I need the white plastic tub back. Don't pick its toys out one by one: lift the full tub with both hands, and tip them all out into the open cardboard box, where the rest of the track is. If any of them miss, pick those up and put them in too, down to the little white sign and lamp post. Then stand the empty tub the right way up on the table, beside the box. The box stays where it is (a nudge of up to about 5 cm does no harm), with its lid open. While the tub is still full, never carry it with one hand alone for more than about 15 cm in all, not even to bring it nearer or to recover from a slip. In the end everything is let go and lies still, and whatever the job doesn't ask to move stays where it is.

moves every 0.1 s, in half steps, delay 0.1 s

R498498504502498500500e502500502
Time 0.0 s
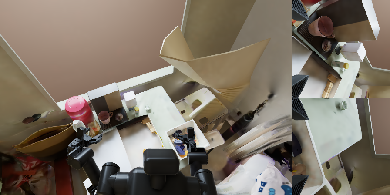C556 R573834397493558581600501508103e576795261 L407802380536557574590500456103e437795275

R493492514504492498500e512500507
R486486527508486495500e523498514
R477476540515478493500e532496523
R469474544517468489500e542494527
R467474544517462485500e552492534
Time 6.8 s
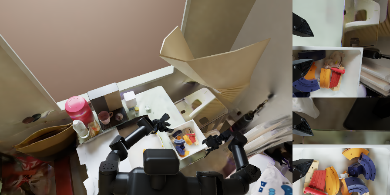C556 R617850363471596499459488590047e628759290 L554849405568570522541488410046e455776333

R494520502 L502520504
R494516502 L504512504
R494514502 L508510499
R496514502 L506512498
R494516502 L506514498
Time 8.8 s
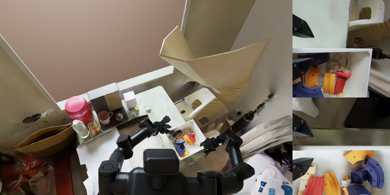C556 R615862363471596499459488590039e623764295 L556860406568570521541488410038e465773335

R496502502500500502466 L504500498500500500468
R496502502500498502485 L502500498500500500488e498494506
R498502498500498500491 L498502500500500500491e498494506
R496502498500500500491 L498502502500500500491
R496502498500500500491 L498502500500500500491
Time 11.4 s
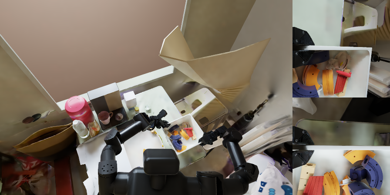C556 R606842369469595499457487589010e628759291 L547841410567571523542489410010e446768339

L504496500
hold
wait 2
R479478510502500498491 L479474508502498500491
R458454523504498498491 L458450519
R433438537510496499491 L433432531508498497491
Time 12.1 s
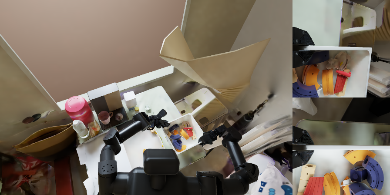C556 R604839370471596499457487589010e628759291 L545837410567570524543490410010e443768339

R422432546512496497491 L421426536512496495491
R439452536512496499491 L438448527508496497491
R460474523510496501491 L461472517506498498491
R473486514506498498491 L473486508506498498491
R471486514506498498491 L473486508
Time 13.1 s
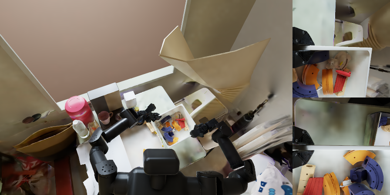C556 R587825380475596510453479586010e627760292 L526820419569563535545499411010e425763337

R469488516508498499491 L471490508506498498491
R469490514508498499491 L471490508506498498491
R469490514508498501491 L471490508506498498491
R469490514508498501491 L471490508508498499491
R469490514510498499491 L471490508508498499491
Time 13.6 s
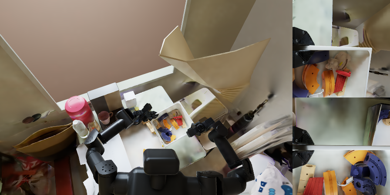C556 R582822384477596516452474584010e626761293 L520816421570560539547504412010e419763334

R469488514510496499491 L471490506506498498491
R469490514508496499491 L471490506506498498491
R469492514508498499491 L469490506508498499491
R469490514510498499491 L469490506510498497491
R469492514510496501491 L472492504510498497491
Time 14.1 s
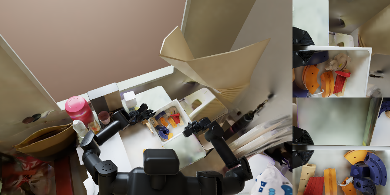C556 R576820387479595524450469581010e624763294 L514812423571554545548509413010e413762331

R469492512510496501491 L472492504508496499491
R469492512510498499491 L472492504508496499491
R467492514512498499491 L469490506508498499491
R467494512510496501491 L469492506508498499491
R473496508508496501491 L476494502506498498491
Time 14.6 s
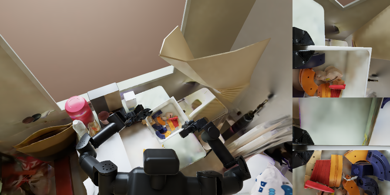C556 R570818391481593532448463577010e623764295 L508808425571548551550516415010e408762326

R473496508508498499491 L476494502508498499491
R471494512512498499491 L474490504512498499491
R469494512512496499491 L472492502512496499491
R469496510512496501491 L470494502510496499491
R467496512512496501491 L470494502510498499491
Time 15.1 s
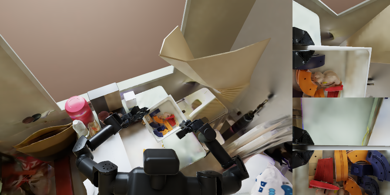C556 R566816394482590540445457572010e621766295 L502805426571542557552523418010e404761322

R467494510512496499491 L470492502512498499491
R476498504508498501491 L480498500506498500491
R476500504508498501491 L480498498506498500491
R473496510512496499491 L476492500512496499491
R469496512516496499491 L472492500514496499491
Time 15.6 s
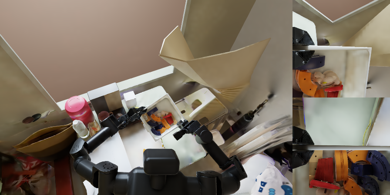C556 R561815398483586548443451566010e620768295 L496802427571535561554530421010e401761319

R469498510516496499491 L472494498514498499491
R467500508514496501491 L470494498514498499491
R467500508514496501491 L470494496514496499491
R467498508516496499491 L470494496514496499491
R467498508516496499491 L470496496514496499491
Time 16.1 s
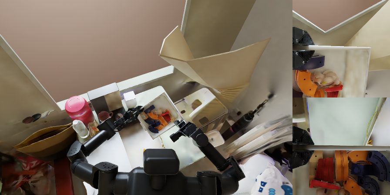C556 R556813401483578560440443557010e618771294 L490797427570524567556540428010e398761315

R467500508516494501491 L470496496516496499491
R474502504512496501491 L476498494512498499491
R474502504512496501491 L476498494510498501491
R471500508516496501491 L475494492514496501491
R469500508518496499491 L473494490516496499491
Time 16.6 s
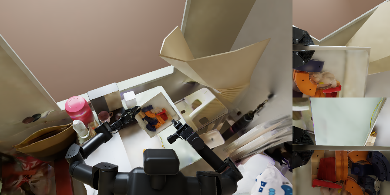C556 R550812404482569570438437547010e616773292 L484794426568513572559548435010e396761311

R469502506516494499491 L471498490516496499491
R476502502510496501491 L481502493510496501491
R476504502512496501491 L481502491510496501491
R473502506518494501491 L477498488516496499491
R472506504518494501491 L475500484518496501491
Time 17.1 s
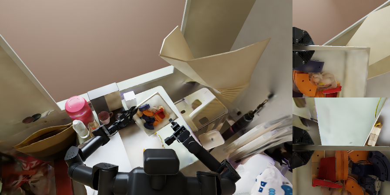C556 R545811407481559579436432535010e614776291 L478791424566502575561556445010e395762308

R472508504516496501491 L475500484516496501491
R480508500510498501491 L485504491508498501491
R480506500510496501491 L485504487510498501491
R478502504516494501491 L483498483516496501491
R476506502518494501491 L479502480516496501491
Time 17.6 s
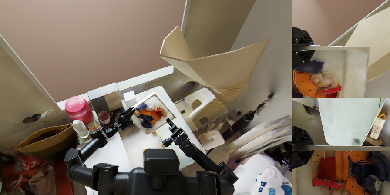C556 R541812409478548585435428524010e611778289 L473790421564491577563563455010e395763306

R476508500516496501491 L479504480516496501491
R476508500516496501491 L482504479516496501491
R478506500516496501491 L484504477514496501491
R478506498516494501491 L484504475514496501491
R480506498516494501491 L486504477514496501491
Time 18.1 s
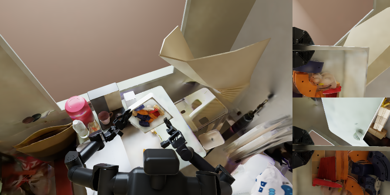C556 R536812410474534591435425509010e608781286 L468788416560479577564570468010e395764304

R482506497516496501491 L488504477514496501491
R482504495516496501491 L490504475514496501491
R482504495514494501491 L488504473514496501491
R484504495512496501491 L490504475512496501491
R484502495514496501491 L492504475512496501491
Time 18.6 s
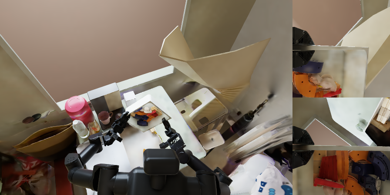C556 R532812410470520593435424496010e605784284 L464787410558468575565574481010e395766302

R484502495516494501491 L492504473514496501491
R484502495516494501491 L492506471514496501491
R486504495512496501491 L494506477510496503491
R486504493512496501491 L496506476510496503491
R486498493516496501491 L494504471514496503491
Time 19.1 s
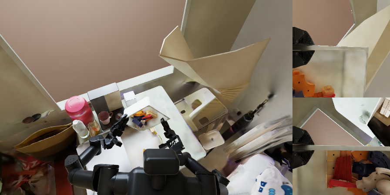C556 R529812410467508594436425484010e602786283 L462787404555460573565576493010e395767300

R484500493516494501491 L494504469516496501491
R488502493512496501491 L496506476512496501491
R490502493512496499491 L498506476510496503491
R488498493516494501491 L498504472514496503491
R486498493516494501491 L498504470514496503491
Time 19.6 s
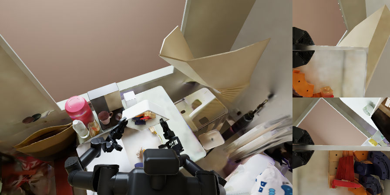C556 R527811409463496593438427472010e598788283 L460786397553451569564577505010e396768298

R490500493512496501491 L500506476510496503491
R490498493514496501491 L500504476512496503491
R491494491516496501491 L500502470514496503491
R489494491516496501491 L500502470516494503491
R490496493514496501491 L502502476512496503491
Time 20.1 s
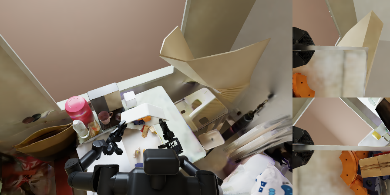C556 R525809407460483590440430461010e594790283 L459786391552443564562576517010e396769296

R490494493514496501491 L502502476512496503491
R490488493516494501491 L502498472514494503491e506512478
R490488493516494501491 L502498470516494503491e506514476
R490490493514496501491 L500500474512496503491
R490490493514496501491 L502498476510496503491
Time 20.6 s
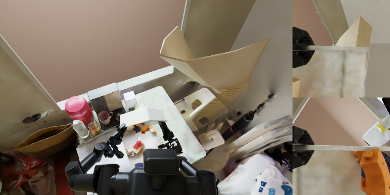C556 R524808406457472586443434450010e589791285 L459785384551437558560575529010e396771293

R492486493514494501491 L504496474512494503491
R492486493514494501491 L504496474512496503491
R492488493514496501491 L504496478512496503491
R492490493510498501491 L503498482510496503491e509514481
R494490494508498501491 L505498484508496503491e510516477
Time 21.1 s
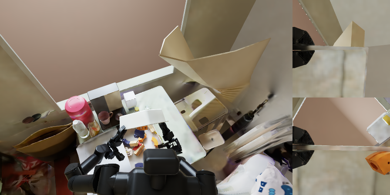C556 R523805405455462581446439442010e585792287 L460783379551432553557572538010e396771290

R492490493510496501491 L503498484508496503491
R492490493510496501491 L503498484508496503491
R492490493508496501491 L503498486506498502491
R492490493508496501491 L503498486506498502491
R492490493508496501491 L503498486506498502491e509512483
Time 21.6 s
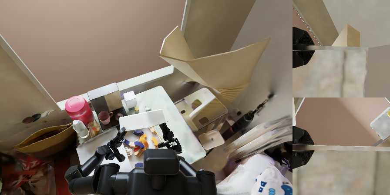C556 R523803404455456578448442437010e583792288 L460782375551430550556571544010e397773287

R492492493508498501491 L503500488506498502491e509514481
R494494494506498500491 L503502488504496500491
R494494496e503496514 L503502490
R494492496506498500491e505496516 L505500490504498502491
R490492493508496499491 L503498488506498502491
